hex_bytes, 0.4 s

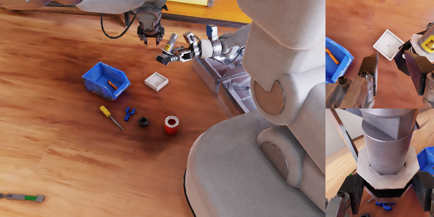R -1 673 856, -95 2 -32, -29 38 88, 52. L -39 602 853, 0 86 51, 100 1 -1, 32. Camera 867, 0 75 66, 100 0 0

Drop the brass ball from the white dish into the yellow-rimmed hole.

67C78C8258606916FCE4C60471F8C87BD84086CAE1
